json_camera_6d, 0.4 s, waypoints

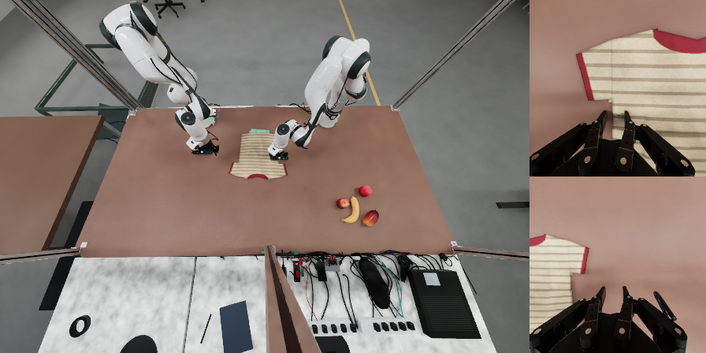R -363 -158 1036, -1 35 94, -100 2 -2, 38. L 98 -134 1141, 0 35 94, -100 -3 1, 39. Camera 1040, 0 -35 -94
{"right": {"position": [-0.363, -0.158, 1.036], "rotation": [0.026, 0.938, -0.346, -1.000, 0.023, -0.015], "gripper": 0.038}, "left": {"position": [0.098, -0.134, 1.141], "rotation": [-0.032, 0.938, -0.345, -0.999, -0.031, 0.008], "gripper": 0.039}}

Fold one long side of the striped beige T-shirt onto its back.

{"right": {"position": [-0.364, -0.159, 1.035], "rotation": [0.026, 0.938, -0.346, -1.000, 0.021, -0.016], "gripper": 0.038}, "left": {"position": [0.101, -0.134, 1.139], "rotation": [-0.034, 0.937, -0.348, -0.999, -0.031, 0.012], "gripper": 0.038}}
